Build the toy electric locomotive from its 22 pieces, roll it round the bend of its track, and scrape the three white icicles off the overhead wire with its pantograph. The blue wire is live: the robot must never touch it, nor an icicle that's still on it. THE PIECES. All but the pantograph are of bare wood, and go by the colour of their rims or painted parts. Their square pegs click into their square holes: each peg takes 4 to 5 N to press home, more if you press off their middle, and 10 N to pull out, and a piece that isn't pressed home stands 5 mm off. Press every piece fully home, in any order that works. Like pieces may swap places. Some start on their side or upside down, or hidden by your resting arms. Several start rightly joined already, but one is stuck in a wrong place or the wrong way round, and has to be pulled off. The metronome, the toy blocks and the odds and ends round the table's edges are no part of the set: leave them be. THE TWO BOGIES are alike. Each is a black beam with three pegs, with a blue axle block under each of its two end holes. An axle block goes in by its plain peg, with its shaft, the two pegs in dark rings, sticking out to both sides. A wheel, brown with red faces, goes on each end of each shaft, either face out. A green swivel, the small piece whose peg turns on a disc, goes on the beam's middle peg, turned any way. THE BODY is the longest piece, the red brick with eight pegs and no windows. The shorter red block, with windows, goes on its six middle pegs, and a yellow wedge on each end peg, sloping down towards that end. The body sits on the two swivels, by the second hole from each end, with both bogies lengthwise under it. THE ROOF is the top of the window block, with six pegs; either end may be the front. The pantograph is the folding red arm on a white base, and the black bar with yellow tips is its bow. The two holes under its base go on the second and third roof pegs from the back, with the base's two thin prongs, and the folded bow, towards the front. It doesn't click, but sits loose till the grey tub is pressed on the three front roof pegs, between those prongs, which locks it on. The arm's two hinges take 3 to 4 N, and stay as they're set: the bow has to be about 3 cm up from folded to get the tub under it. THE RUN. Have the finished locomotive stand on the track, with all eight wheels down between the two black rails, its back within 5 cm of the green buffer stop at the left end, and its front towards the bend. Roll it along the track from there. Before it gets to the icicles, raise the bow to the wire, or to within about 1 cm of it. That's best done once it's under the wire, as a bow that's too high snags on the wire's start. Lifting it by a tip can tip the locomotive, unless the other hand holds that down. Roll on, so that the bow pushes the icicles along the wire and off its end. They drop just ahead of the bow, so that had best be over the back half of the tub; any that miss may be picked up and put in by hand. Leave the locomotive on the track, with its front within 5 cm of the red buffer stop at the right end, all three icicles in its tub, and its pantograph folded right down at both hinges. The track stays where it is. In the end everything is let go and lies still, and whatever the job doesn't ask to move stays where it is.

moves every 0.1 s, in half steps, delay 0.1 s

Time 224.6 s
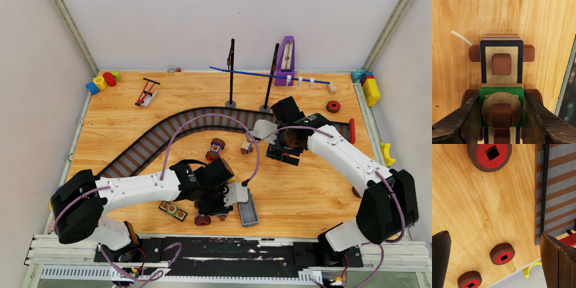C560 R554711370508591541525458588075 L495727320544590499502498400031

R501522512476450468500
R501522512475450470500
R502524510473448469500
R500524509472448471500
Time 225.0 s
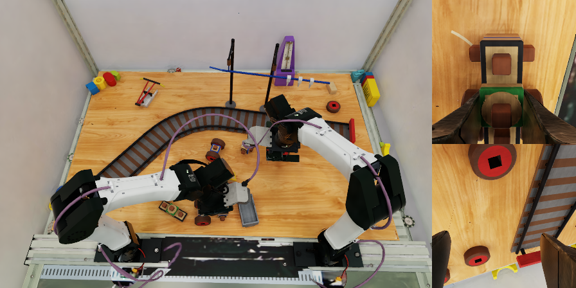C560 R553716372511593534500465594075 L495727320544590499502498400031

R500524509471448472500
R499526506469448472500
R499526506469448473500
R500530504468448475500
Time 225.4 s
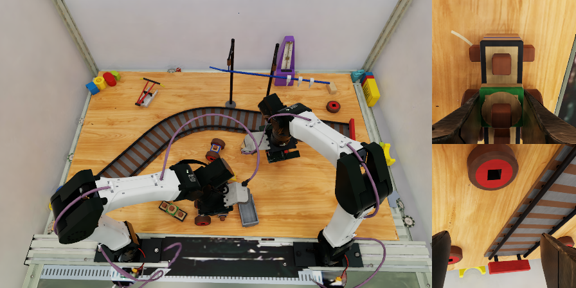C560 R552721375514595528476476594075 L495727320544590499502498400031

R501530503469452476500
R504524497472460480500
R504520491478472485500
R508516488484480488500
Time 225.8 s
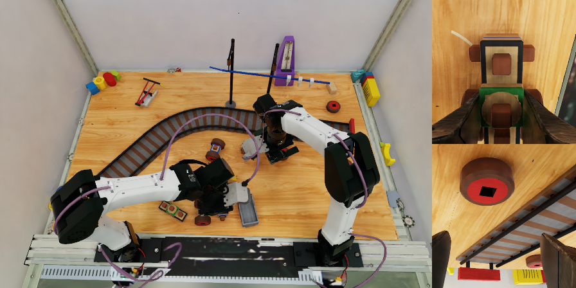C560 R551726377516596522456487589075 L495727320544590499502498400031

R507516486487488491500
R507520486487490491500
R508526484487492491500
R511530483487494491500
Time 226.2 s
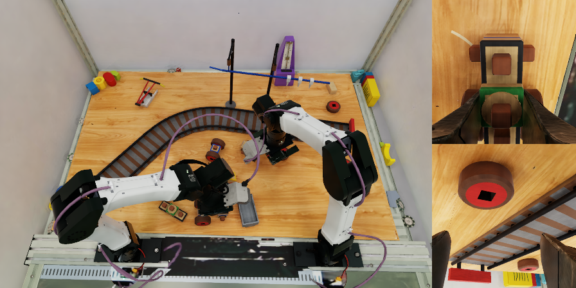C560 R551727377516596521451490587075 L495727320544590499502498400031

R511526483488494492500
R512522481488496492500
R512520479487496491500
R511518478487498491500
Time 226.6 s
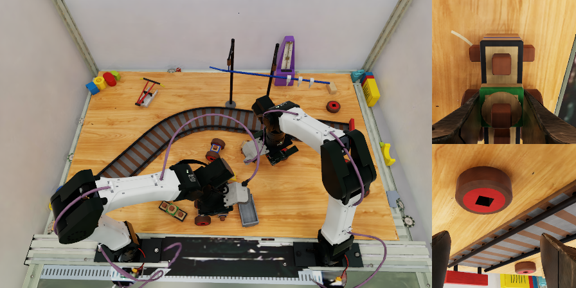C560 R551728378516596521450490586075 L495727320544590499502498400031

R512518479487498491500
R512516479488498492500
R512514479488498492500
R512512479488498492500
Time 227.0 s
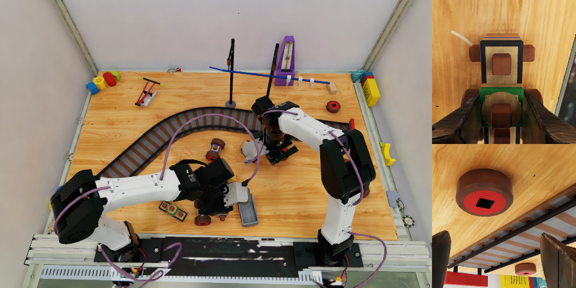C560 R551729378517597520450491586075 L495727320544590499502498400031

R512512479488498492500
R512512479488498492500
R512512479488498492500
R512512479488498492500
R512512479488498492500
R509510482490498493500
R510506485494498495500
R508502488495498496500
R508502488495500496500
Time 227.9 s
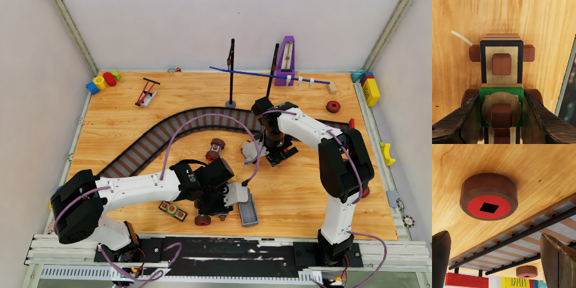C560 R551730377518597518449493586075 L495727320544590499502498400031

R507500490
R507500490
R506500492
R507500490
R506500492
R505500494
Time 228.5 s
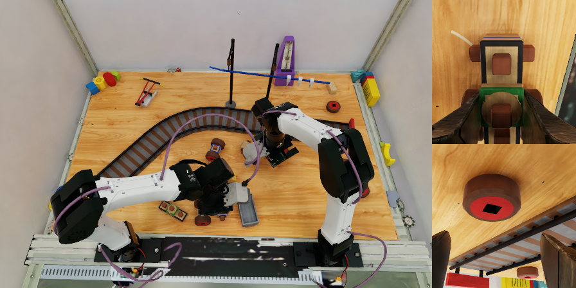C560 R552730376518597517449494586075 L495727320544590499502498400031

R504500493
R505500494
R505500494
R504504495497516496500
R504508495497530496500
R504510497498544495500
R500502504502554496500
R497494510505558498500
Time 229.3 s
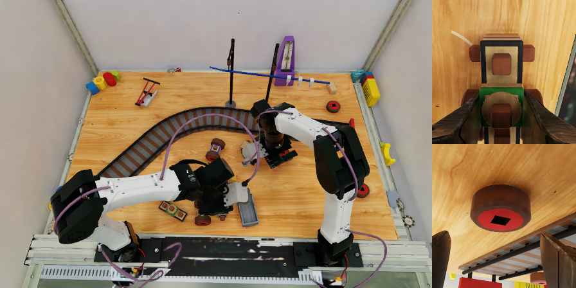C560 R552734375522597512458498591075 L495727320544590499502498400031

R496492509507562499500
R498502504505548498500
R502510501504532497500
R503512499504520497500
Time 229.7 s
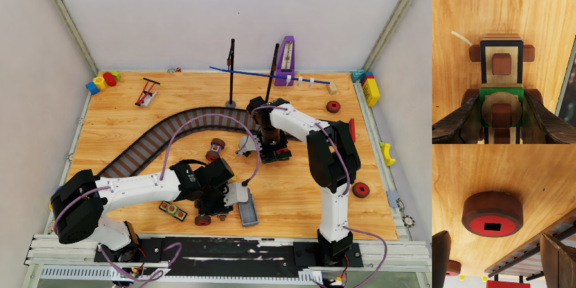C560 R551735377525597508479497598075 L495727320544590499502498400031

R501506503504512500500
R500508504504510500500
R500512504504508500500
R501518503503506499500
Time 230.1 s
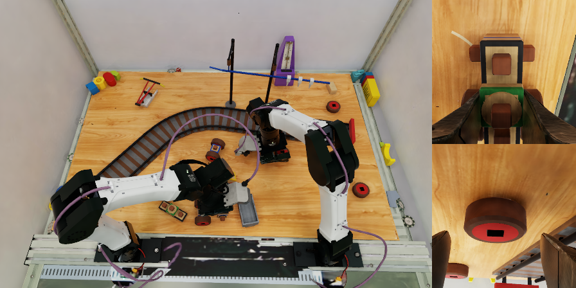C560 R551736377526596507484497599075 L495727320544590499502498400031

R502522501503506499500
R504520502503506499500
R503514504503506499500
R500508504504506500500
